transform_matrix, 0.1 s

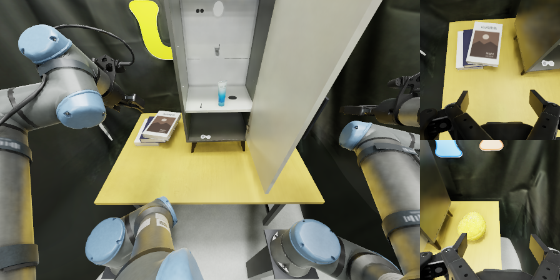R 375 -541 434, 85 1 -52, 0 -100 -1, 88. L 382 304 428, 55 -3 -84, -5 -100 1, 88. Camera -114 -1 759, 71 0 -71, 0 -100 0
right matrix: 0.519 0.002 0.855 0.375 -0.006 -1.000 0.006 -0.541 0.855 -0.008 -0.519 0.434; gripper: 0.088
left matrix: 0.836 -0.048 0.546 0.382 -0.037 -0.999 -0.031 0.304 0.547 0.006 -0.837 0.428; gripper: 0.088

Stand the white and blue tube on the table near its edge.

left matrix: 0.780 -0.136 0.610 0.394 -0.097 -0.991 -0.098 0.232 0.618 0.017 -0.786 0.431
